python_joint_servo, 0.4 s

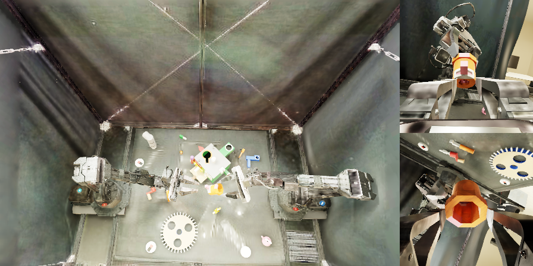R joints -8 -30 46 37 19 111, 1 -94 254, -9 85 -51, -86 -32 -38, 50. L joints 9 5 53 17 -72 -21, 10 15 233, -12 -97 20, -96 17 21, 24. Camera -223 0 1250, 44 0 -90, 2 -100 1
right.servo_j([-0.133, -0.531, 0.810, 0.648, 0.325, 1.942])
right.gripper.move(0.050)
left.servo_j([0.153, 0.092, 0.932, 0.297, -1.261, -0.366])
left.gripper.move(0.024)

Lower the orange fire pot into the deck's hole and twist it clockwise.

right.servo_j([-0.169, -0.503, 0.771, 0.621, 0.380, 1.881])
right.gripper.move(0.007)
left.servo_j([0.154, 0.025, 0.964, 0.298, -1.184, -0.364])
